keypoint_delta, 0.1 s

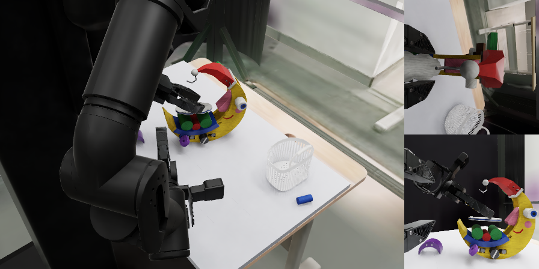R -97 723 759, -13 -1 99, -1 100 1, 67. L -8 760 955, 81 56 17, 25 -7 -97, 49. Camera 898, 0 68 73, 100 0 0

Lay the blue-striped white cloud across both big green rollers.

R500500500500495500500504500 L506506500487504548509496466
